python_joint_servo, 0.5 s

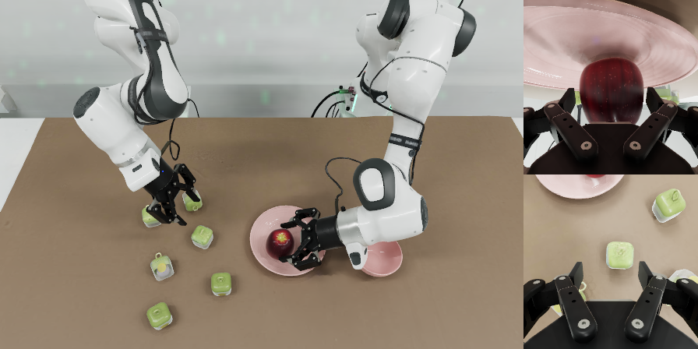R joints 1 7 11 -124 39 143 -84, 587 -211 111, 19 47 -86, 92 -38 -1, 69. L joints -12 40 -12 -89 -59 124 -65, 644 13 47, -9 -81 -58, 99 -10 -1, 88. Camera 1042 -65 880, -59 3 -81, 3 100 2
right.servo_j([0.025, 0.130, 0.184, -2.168, 0.688, 2.496, -1.467])
right.gripper.move(0.069)
left.servo_j([-0.217, 0.706, -0.217, -1.548, -1.026, 2.163, -1.137])
left.gripper.move(0.088)

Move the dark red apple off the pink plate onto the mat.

right.servo_j([0.054, 0.165, 0.179, -2.148, 0.616, 2.549, -1.347])
right.gripper.move(0.068)
left.servo_j([-0.229, 0.728, -0.222, -1.531, -1.030, 2.177, -1.130])
